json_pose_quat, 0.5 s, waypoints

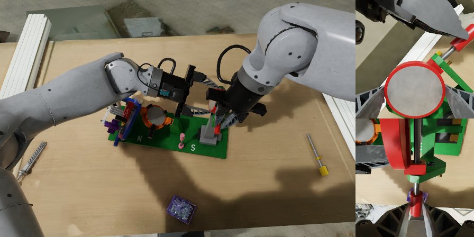R 329 -103 266, -20 31 -93, -20 -94 -27, 13. L 412 -102 255, -18 -95 -26, -65 31 -69, 65. Camera 101 15 757, 46 -2 -89, -5 -100 0
{"right": {"position": [0.329, -0.103, 0.266], "rotation": [0.146, -0.979, 0.087, 0.115], "gripper": 0.013}, "left": {"position": [0.412, -0.102, 0.255], "rotation": [0.282, 0.231, -0.758, 0.541], "gripper": 0.065}}

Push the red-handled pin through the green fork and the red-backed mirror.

{"right": {"position": [0.334, -0.105, 0.267], "rotation": [0.146, -0.979, 0.087, 0.113], "gripper": 0.000}, "left": {"position": [0.410, -0.102, 0.256], "rotation": [0.284, 0.229, -0.759, 0.540], "gripper": 0.025}}
